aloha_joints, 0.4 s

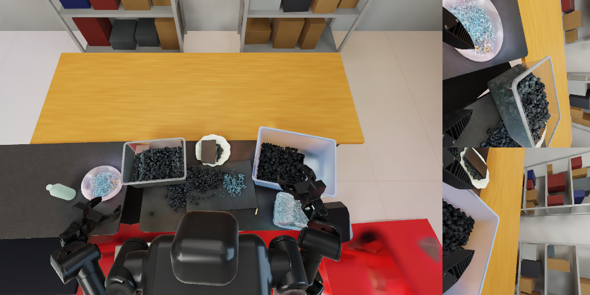R joints 24 -8 -47 -160 -27 63 39, 368 -327 252, 92 28 -28, 29 -96 -3, 94. L joints 38 9 58 -139 7 42 -69, 254 446 114, 75 -30 -59, -36 -93 2, 94. Camera 58 -32 1170, 40 -1 -92, -1 -100 1
[0.665, 0.164, 1.017, -2.422, 0.114, 0.728, -1.212, 1.00, 0.413, -0.139, -0.818, -2.796, -0.470, 1.102, 0.672, 1.00]

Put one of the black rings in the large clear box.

[0.766, 0.206, 0.949, -2.492, -0.013, 0.616, -1.191, 0.51, 0.413, -0.139, -0.818, -2.796, -0.470, 1.102, 0.672, 1.00]
